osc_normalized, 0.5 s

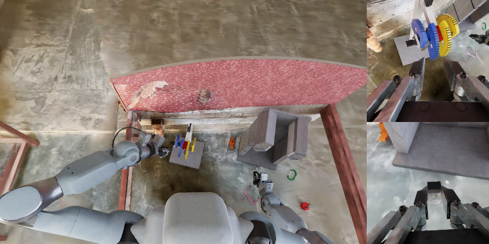R 320 -468 68, 70 -2 -71, -4 -100 0, 20. L 369 98 497, 29 -50 -82, -55 -78 29, 29. Camera 53 30 1549, 40 -1 -91, -1 -100 0

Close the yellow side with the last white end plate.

[0.057, 0.382, 0.364, 0.374, 0.139, -0.233, 1.00, 0.000, 0.000, 0.000, 0.000, 0.000, 0.000, 0.43]
